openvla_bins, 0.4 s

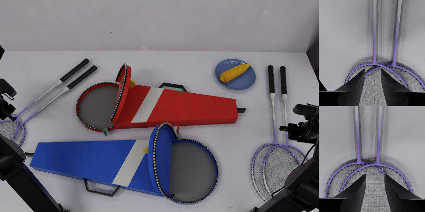R 509 126 855, 2 43 90, 98 18 -10, 29. L -606 15 913, -11 24 96, 76 65 -8, 30. Camera 880, 0 -52 -85

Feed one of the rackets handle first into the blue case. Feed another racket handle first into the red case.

133 128 130 126 130 131 87 124 129 129 127 126 128 87
